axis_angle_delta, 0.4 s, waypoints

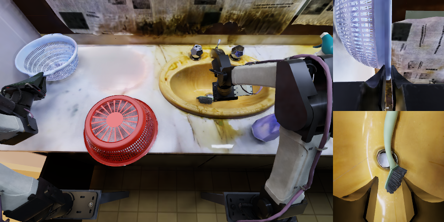R 461 -260 -51, 32 -36 -88, -94 -3 -33, 39. L 435 488 108, 98 19 -4, 4 1 100, 8. Camera 51 -16 558, 46 1 -89, 1 -100 0

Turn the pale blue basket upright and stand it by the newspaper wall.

right position: 0.0 -0.1 -0.3; rotation: 0.17 0.66 0.73 0.6; gripper: 3.9
left position: -0.1 -1.2 0.6; rotation: 0.22 -0.61 -0.76 5.0; gripper: 0.0
